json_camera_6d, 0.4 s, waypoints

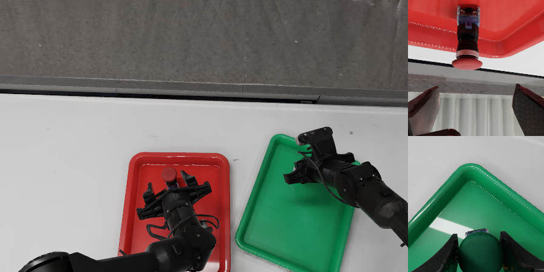R 240 63 862, -14 -9 99, 95 -29 11, 37. L -79 108 826, -27 -41 87, -93 34 -13, 72. Camera 898, -2 -46 -89
{"right": {"position": [0.240, 0.063, 0.862], "rotation": [-0.274, -0.954, -0.125, 0.951, -0.288, 0.114], "gripper": 0.037}, "left": {"position": [-0.079, 0.108, 0.826], "rotation": [0.244, 0.847, 0.473, -0.933, 0.338, -0.125], "gripper": 0.072}}

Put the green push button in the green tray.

{"right": {"position": [0.241, 0.078, 0.893], "rotation": [-0.269, -0.960, -0.081, 0.953, -0.277, 0.121], "gripper": 0.025}, "left": {"position": [-0.080, 0.108, 0.826], "rotation": [0.244, 0.847, 0.473, -0.933, 0.338, -0.125], "gripper": 0.072}}
